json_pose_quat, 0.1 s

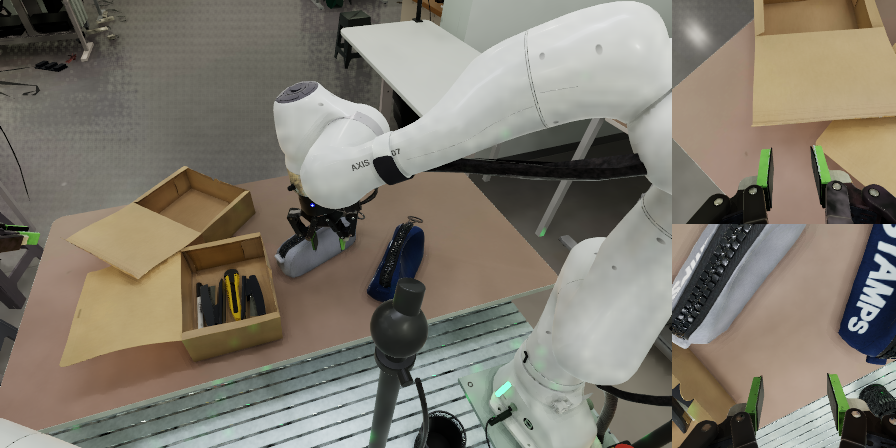R 325 -62 143, -3 -13 -99, -42 -90 13, 52. L 462 505 208, 49 -51 -70, -72 -69 0, 31. Camera -216 87 741, 69 -21 -69, -29 -96 0
{"right": {"position": [0.325, -0.062, 0.143], "rotation": [0.067, 0.974, -0.216, 0.001], "gripper": 0.052}, "left": {"position": [0.462, 0.505, 0.208], "rotation": [0.151, 0.850, -0.361, 0.353], "gripper": 0.031}}

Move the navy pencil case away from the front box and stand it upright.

{"right": {"position": [0.319, -0.123, 0.155], "rotation": [0.040, 0.963, -0.267, 0.000]}, "left": {"gripper": 0.030}}
